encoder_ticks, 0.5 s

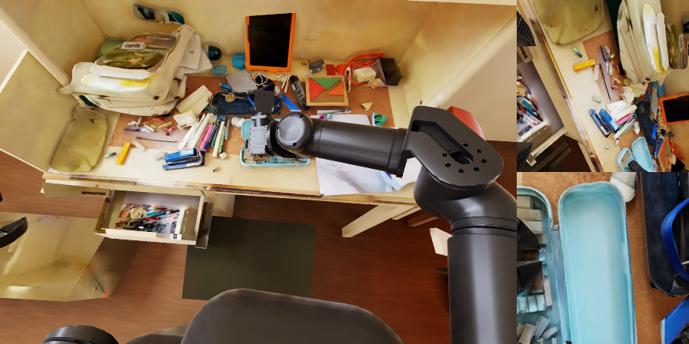R joints 86 -168 -69 -80 -156 13 -61, 528 30 31, 35 0 -94, 1 -100 0, 11. L joints 26 34 73 -122 4 50 -97, 262 539 201, 69 -43 -59, -50 -86 4, 94. Camera 148 19 714, 41 3 -91, 7 -100 0
3021,135,1259,1133,272,2196,1353,11,2345,2439,2882,659,2098,2620,942,94

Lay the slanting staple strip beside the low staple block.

3040,136,1244,1142,285,2201,1348,8,2345,2439,2882,659,2098,2620,942,94
